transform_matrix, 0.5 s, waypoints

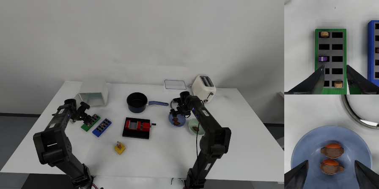R 405 -268 90, 24 6 -97, 23 -97 0, 62. L 356 380 70, 37 -20 -91, -50 -87 -1, 29. Camera -80 8 824, 68 -1 -73, 3 -100 3
right matrix: 0.944 0.231 0.235 0.405 0.224 -0.973 0.057 -0.268 0.242 -0.001 -0.970 0.090; gripper: 0.062
left matrix: 0.786 -0.499 0.366 0.356 -0.457 -0.866 -0.202 0.380 0.417 -0.009 -0.909 0.070; gripper: 0.029

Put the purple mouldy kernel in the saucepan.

right matrix: 0.944 0.231 0.234 0.405 0.224 -0.973 0.056 -0.268 0.241 -0.001 -0.970 0.091; gripper: 0.061
left matrix: 0.846 -0.488 0.214 0.377 -0.471 -0.873 -0.128 0.393 0.249 0.008 -0.969 0.070; gripper: 0.028
